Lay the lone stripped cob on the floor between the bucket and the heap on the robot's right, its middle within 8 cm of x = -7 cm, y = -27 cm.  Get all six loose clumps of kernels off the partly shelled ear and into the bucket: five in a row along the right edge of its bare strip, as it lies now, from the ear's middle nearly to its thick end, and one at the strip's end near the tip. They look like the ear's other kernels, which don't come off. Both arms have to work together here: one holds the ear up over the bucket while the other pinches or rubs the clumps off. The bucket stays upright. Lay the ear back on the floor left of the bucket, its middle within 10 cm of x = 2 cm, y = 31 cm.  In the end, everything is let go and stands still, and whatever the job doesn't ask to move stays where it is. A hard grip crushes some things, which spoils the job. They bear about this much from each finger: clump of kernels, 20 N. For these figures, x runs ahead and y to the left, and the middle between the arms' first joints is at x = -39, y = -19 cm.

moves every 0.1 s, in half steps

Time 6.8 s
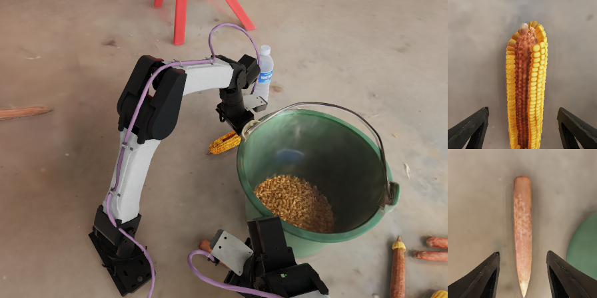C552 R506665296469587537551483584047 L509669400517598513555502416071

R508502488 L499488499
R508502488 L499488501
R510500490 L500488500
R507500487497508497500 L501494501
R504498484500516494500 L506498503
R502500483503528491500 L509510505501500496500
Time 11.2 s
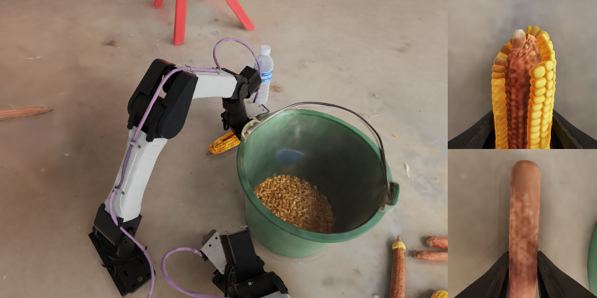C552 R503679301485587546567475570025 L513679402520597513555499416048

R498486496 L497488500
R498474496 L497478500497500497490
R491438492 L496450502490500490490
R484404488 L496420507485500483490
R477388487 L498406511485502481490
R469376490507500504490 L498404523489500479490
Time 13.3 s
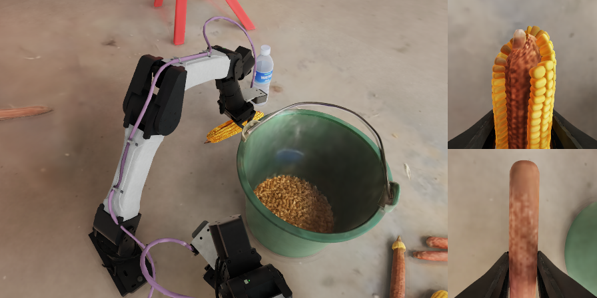C552 R499662299483587546566476571025 L512667403528596502554486417048

R499508499 L501492501
R500508500 L500496500
R500508500
R500508500
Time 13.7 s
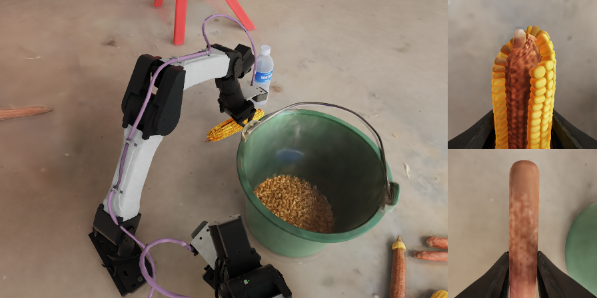C552 R499662299483587546566476571025 L512665403529596503554486417048

R500508500 L497504497
R500508500 L497506497
R500508500 L497504497
R501508499 L499504499
R501508499
R501508499
R501508499
R511512488496508499490 L498482490496498496490
R521516478494516497490 L497462480494496489490
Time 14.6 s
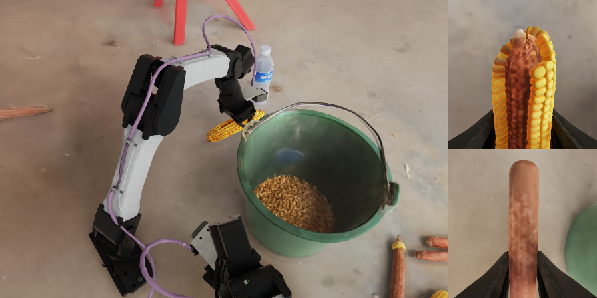C552 R499663298484588545567475570025 L512665403530596503554486417048

R533512462494526495490 L493434469490492482490
R540498452497534494490 L489414462487490476490
R541474451503538497490 L489404462485488475490
R541446453511542500490 L490410458482490475490
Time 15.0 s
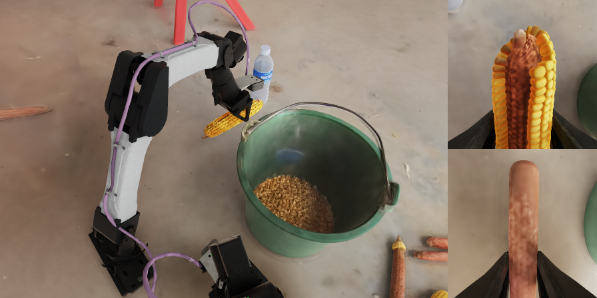C552 R505670289495591540574476563025 L510652399539592502555478420048

R543432455516544501490 L490418455478490477490
R544436453516544501490 L490422452477492478490
R547442451516544501490 L493418452475492477490
R551446449516544501490 L496410455478492477490
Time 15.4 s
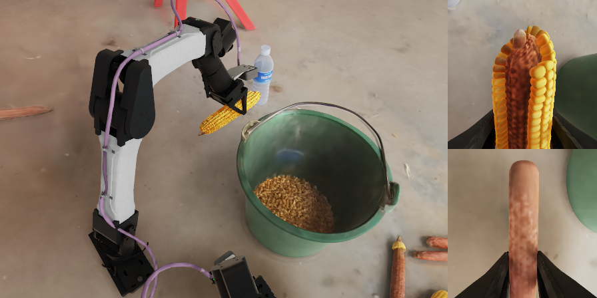C552 R511664280504590544584472548025 L507640393548588496556466425048

R555448447518544501490 L499400458479490475490
R558446453520544502490 L501396455479492472490
R561446456521542504490 L503398450479492472490
R561448461521542504490 L504400449477492472490
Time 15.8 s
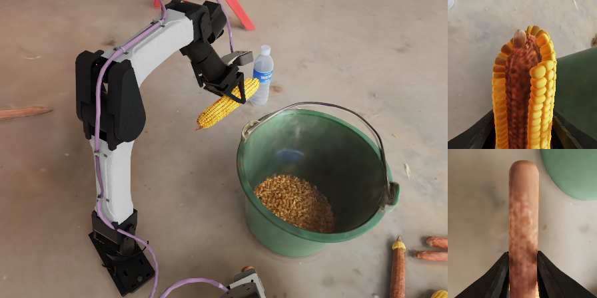C552 R518660271513587548590470530025 L506626387557582493556455430048

R568454468521542504490 L511404444474492472490
R574460477523544505490 L517404441474492472490
R579464478523542505490 L518408437472492471490
R587470489524542506490 L526412431472494471490
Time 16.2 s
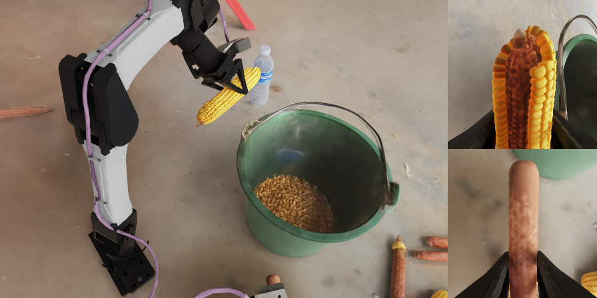C552 R528657266520584551594470512025 L507614380565575489554444437048

R591474500524542506490 L535414428471494470490
R594478509526542508490 L542418427471496470490
R591486520524538509490 L554428422471496470490
R589492528523534511490 L560440419469498471490
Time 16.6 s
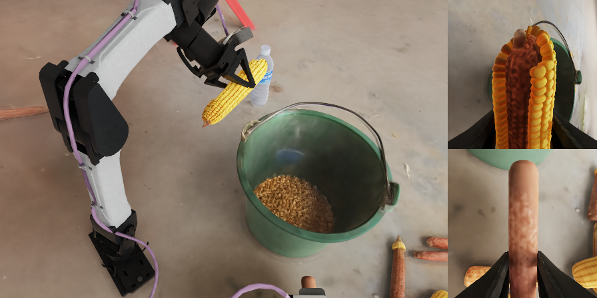C552 R542658266528581552596472492025 L511603369574566485549432446048

R586496537522530512490 L564450420468498473490
R556494531519520509490 L552462450475498477490
R548510534512516511490 L557468454475498477490
R549522538509512514490 L564474453477498475490
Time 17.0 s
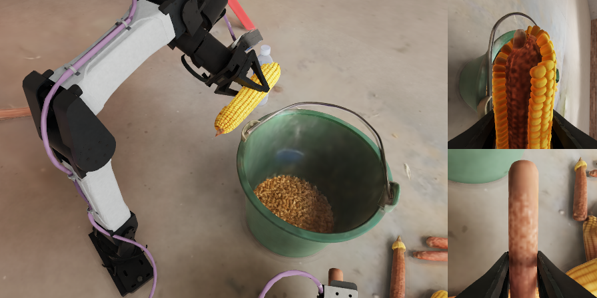C552 R553660270532579553595476478025 L517599360579558480545423455048

R562530545508514515490 L573474440475500474490
R548514540510512512490 L559468454481502477490
R537508548509508514490 L564464458484500474490
R536508561509506517490 L569468455482500475490
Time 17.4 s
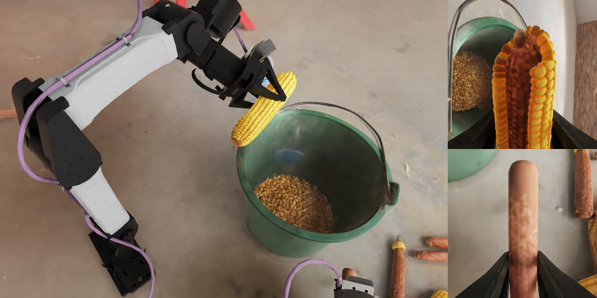C552 R561667274531582549594482472025 L524598351583550475540416463048

R549518568506508520490 L576478443479500475490
R550526555502506521490 L584472437479502472490
R535528547499502521490 L585470442481498471490
R524524542496500521490 L586468449484496471490
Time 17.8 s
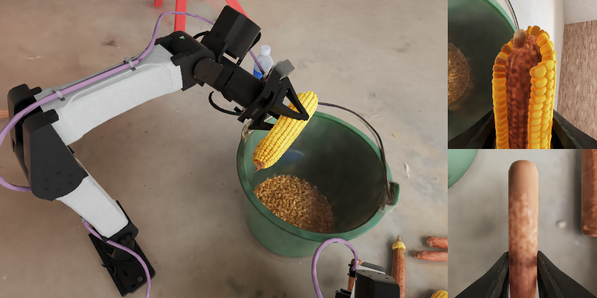C552 R569674281525585546594490467025 L534599338585541469534410474048

R512510534499498516490 L567466473489496476490
R506506520498498514490 L560464480492494476490
R502504507496498513490 L557464483492494476490
R503504506495498511490 L556474479494496478490
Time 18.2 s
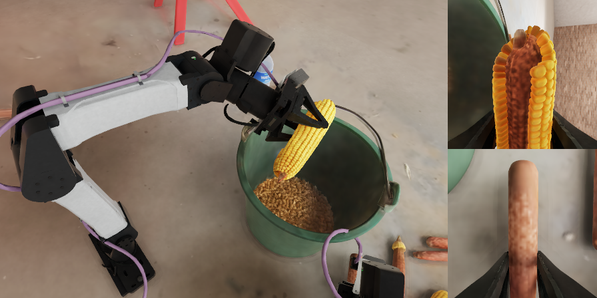C552 R570677284520587545594495467025 L541598332588534467529406481048

R504504504495500509490 L553474473495498479490
R504502504495500509490 L546470483497498480490
R504500504496500507490 L541470489498496482490
R506498503497500506490 L537472493498496482490
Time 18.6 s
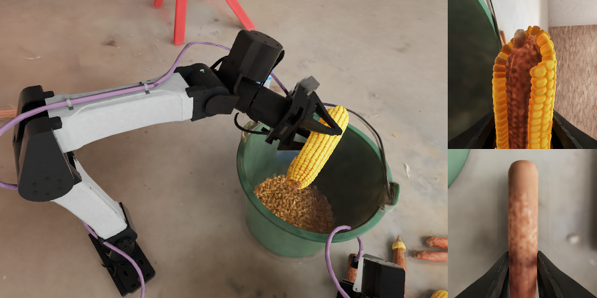C552 R571678285518589543595497468025 L545597328589529466526404486048

R504498501497500506490 L535480492499498483490
R504496501497500506490 L532480492501498484490
R504496501497500506490 L532478492501498484490
R504496501 L532480492501498484490
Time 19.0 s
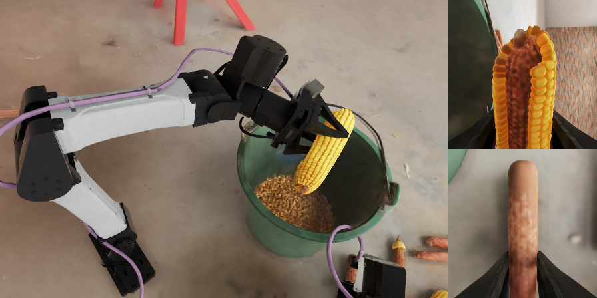C552 R571679285516589542595498468025 L547596326590527466524404488048

R504496501 L530482495501498484490
R503496503 L525484499502498486490
L524482504504498487490
L521482504505500489490
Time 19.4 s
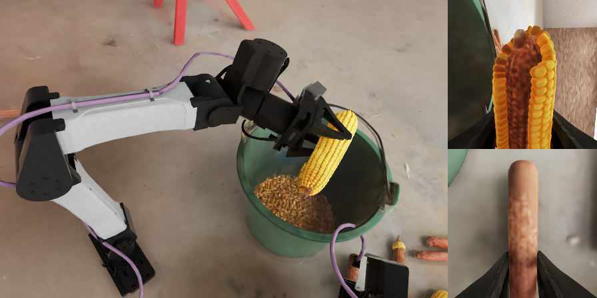C552 R571679285515590542595499468025 L548596325591525466523403489048

L521482504505500489490
L521482504505500489490
L519484504505500489490
L517486505504500490490
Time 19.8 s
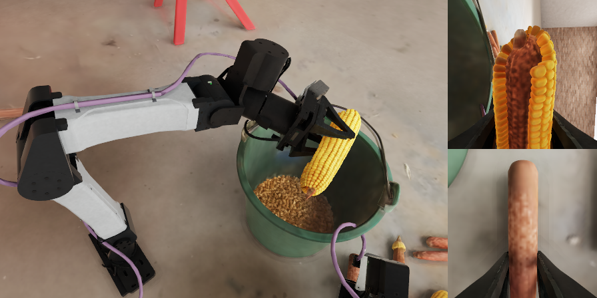C552 R571678285515590541595499468025 L549596325591523466520403488048

L511490505503500494490
L506490503
L501492501
L500490500
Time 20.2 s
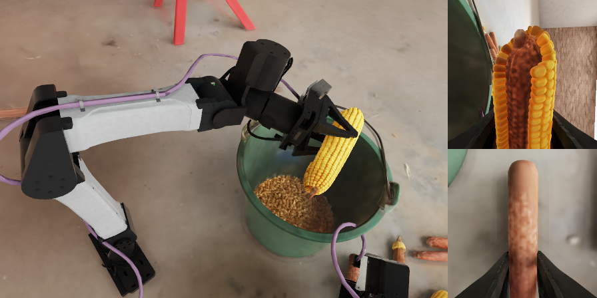C552 R571678285515590541595499468025 L551595326592522466519403488048

L500490500
L500494500
hold
hold
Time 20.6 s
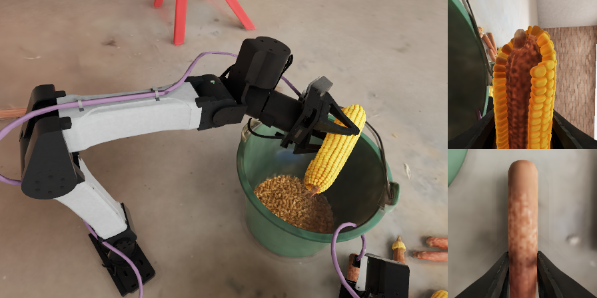C552 R571678285515590541595499468025 L551594326592521466518402487048

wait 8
R500500500500500500524
R500500500500500500524
R500500500500500500521
hold
